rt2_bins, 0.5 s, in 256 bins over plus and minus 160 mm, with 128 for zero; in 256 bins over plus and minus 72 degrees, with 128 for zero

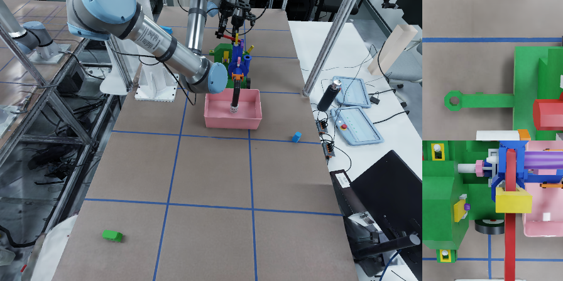R 402 -41 406, -25 1 -97, -2 -100 -1, 17. L 485 160 247, -13 -2 -99, -1 -100 2, 64. Camera 420 -1132 1012, -3 57 -82, 100 5 0

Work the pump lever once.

0 126 128 116 127 116 128 254 128 128 128 128 128 128 68
